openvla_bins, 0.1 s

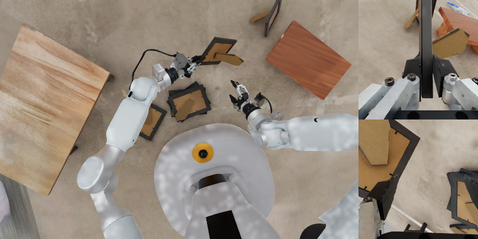R 230 -137 951, -33 -65 68, 9 70 71, 77. L 101 -265 912, 80 -51 31, 59 76 -28, 13. Camera 1162, -1 21 -98

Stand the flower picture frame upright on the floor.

119 138 135 112 127 132 206 120 118 123 134 107 122 0
